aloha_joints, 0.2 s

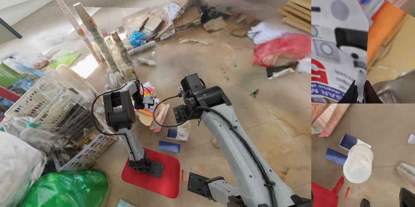R joints 31 86 85 -73 -2 2, 267 -1 456, 22 17 -96, 50 -87 -4, 89. L joints 23 120 82 -54 -2 90, 343 320 244, -5 1 -100, -92 -38 4, 8. Camera 35 -1 964, 43 28 -86, 29 -94 -16
[0.397, 2.100, 1.430, -0.937, -0.027, 1.579, 0.09, 0.541, 1.508, 1.486, -1.268, -0.034, 0.034, 0.91]

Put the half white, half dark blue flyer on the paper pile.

[0.395, 2.083, 1.400, -0.901, -0.007, 1.567, 0.00, 0.562, 1.541, 1.481, -1.248, -0.009, 0.006, 0.92]
